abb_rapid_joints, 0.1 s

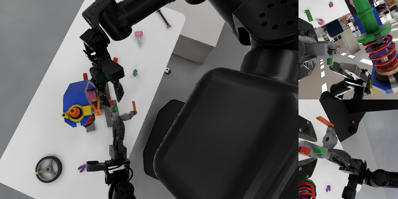R joints -62 -46 81 -94 -7 -23 67, 334 -39 241, -35 53 -77, 55 78 30, 35. L joints 4 27 -32 -76 67 12 -63, 302 11 175, 33 -92 21, -50 2 87, 27. Camera 161 16 958, 7 -16 -98, -93 -38 0
T_ROB_R: MoveAbsJ [-61.6,-46.3,80.7,-93.8,-7.4,-22.9,67.3], vmax, fine, tool0;
T_ROB_R: g_MoveTo 34.8;
T_ROB_L: MoveAbsJ [3.9,27.5,-31.8,-75.8,66.8,11.9,-63.4], vmax, fine, tool0;
T_ROB_L: g_MoveTo 26.7;

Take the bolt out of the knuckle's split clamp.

T_ROB_R: MoveAbsJ [-60.8,-45.2,81.2,-93.7,-6.4,-22.3,66.4], vmax, fine, tool0;
T_ROB_R: g_MoveTo 35.0;
T_ROB_L: g_MoveTo 0.0;
